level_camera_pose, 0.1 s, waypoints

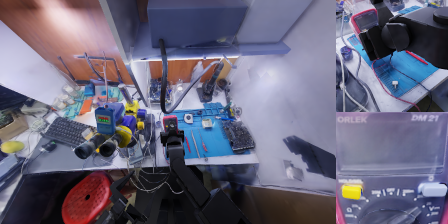R 15 578 215, -8 61 79, 100 1 9, 75. L -91 452 -25, 52 32 79, 83 0 -55, 99. Base. Camera 654, 0 86 51, 100 0 0
R504644304492561579600501509075 L477613244552532579583500445099 B500500500

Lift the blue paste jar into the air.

R507643299492562578600501510035 L477614244551534579584500445089
